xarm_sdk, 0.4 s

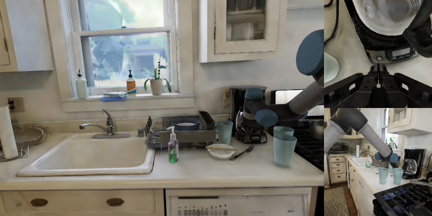R 735 -251 56, 31 -31 -90, -70 -71 0, 1. Camera 50 672 464, 85 -48 -21, -50 -87 -4
arm.set_servo_cartesian([734.7, -250.6, 56.2, 179.7, -26.1, -44.2])
arm.set_gripper_position(13)

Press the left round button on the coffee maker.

arm.set_servo_cartesian([736.6, -253.8, 51.5, 179.6, -26.0, -44.3])
arm.set_gripper_position(3)
